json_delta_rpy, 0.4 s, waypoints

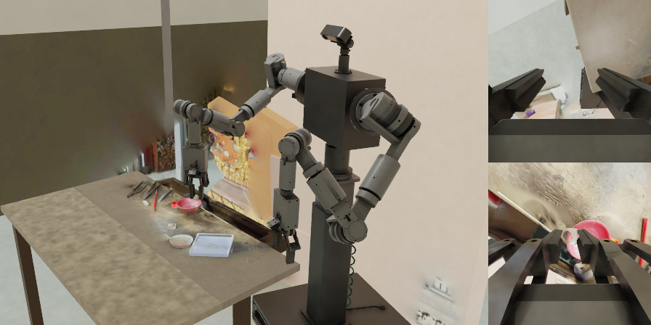R 512 -108 77, 0 0 -100, 85 -53 0, 23. L 395 466 103, 0 -3 -100, 0 -100 3, 74. Camera 941 1613 861, -32 -88 -34, -94 34 0

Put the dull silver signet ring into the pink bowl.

{"right": {"position": {"x": 18.7, "y": -46.3, "z": -7.3}, "rotation": {"roll": 0.1, "pitch": -0.1, "yaw": 9.5}, "grip": 0.24}, "left": {"position": {"x": 1.5, "y": 1.2, "z": 1.6}, "rotation": {"roll": 0.0, "pitch": -0.1, "yaw": 0.1}}}
